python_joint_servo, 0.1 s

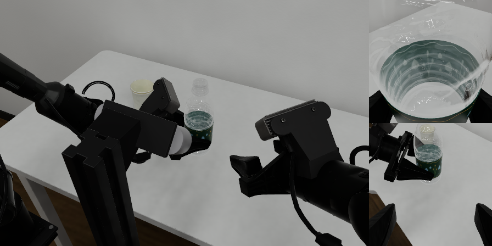R joints 50 47 -35 0 25 -2, 182 -103 273, 55 65 -53, 76 -65 -1, 72. L joints -36 86 -29 17 -32 -10, 287 36 174, 61 -70 -37, -75 -66 0, 58. Camera -154 -137 632, 67 31 -67, 42 -91 0
right.servo_j([0.877, 0.819, -0.615, 0.008, 0.434, -0.043])
right.gripper.move(0.072)
left.servo_j([-0.620, 1.494, -0.513, 0.305, -0.563, -0.168])
left.gripper.move(0.058)

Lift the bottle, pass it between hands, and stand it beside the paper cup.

left.servo_j([-0.432, 1.438, -0.438, 0.253, -0.571, -0.139])
left.gripper.move(0.053)
